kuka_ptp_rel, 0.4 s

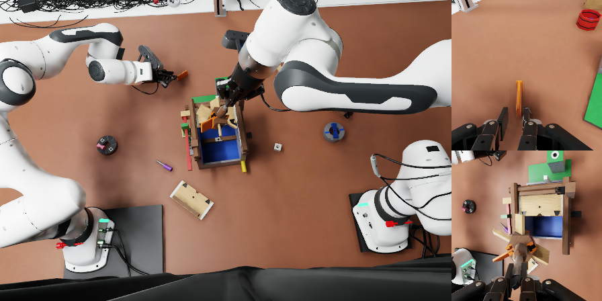R joints 89 -12 -26 -114 5 121 57, 251 -2 434, -1 34 -94, 6 -94 -34, 13. L joints -157 -56 140 -99 140 191 -81, 604 220 60, 38 -60 -70, -84 -55 1, 23. Camera -165 28 1171, 35 -1 -94, -6 -100 -1

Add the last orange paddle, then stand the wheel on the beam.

R: GRIP(0.2)
L: PTP_REL {A1 -1.24, A2 -2.65, A3 -0.37, A4 1.75, A5 0.33, A6 -2.31, A7 0.64}
L: GRIP(24.0)
